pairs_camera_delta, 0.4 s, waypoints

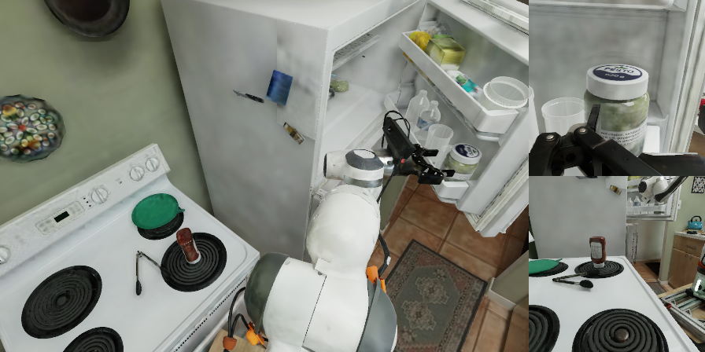R 513 -38 810, 100 -3 3, 4 67 -74, 88. Camera 965, -2 -72 -70

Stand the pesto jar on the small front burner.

position x=+0 y=-28 z=+14 rotation rx=+2.1 ry=+5.0 rz=-2.5 grip=-1
